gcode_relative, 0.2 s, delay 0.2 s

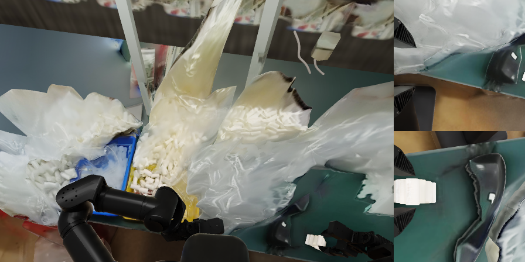R 203 -458 68, 14 34 -93, 92 -38 0, 45. L 205 -27 112, 6 -52 -85, -99 -10 -1, 55. Camera 22 35 1252, 49 1 -87, 2 -100 0

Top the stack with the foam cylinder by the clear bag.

T1 G91 G1 X-0.6 Y-2.3 Z5.2 A-0.1 B-0.1 C0.0 S50.4
T2 G91 G1 X0.0 Y0.0 Z0.0 A0.0 B0.0 C0.0 S55.6
